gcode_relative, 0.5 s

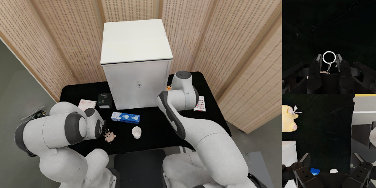R 321 -246 296, -4 -2 -100, -100 -2 4, 85. L 319 259 29, -1 -3 -100, 91 -42 0, 30. Camera -106 -26 1125, 57 -2 -82, -7 -100 -2

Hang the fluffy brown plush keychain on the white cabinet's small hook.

T2 G91 G1 X9.1 Y-26.3 Z137.7 A2.5 B-2.3 C-3.6 S0.0
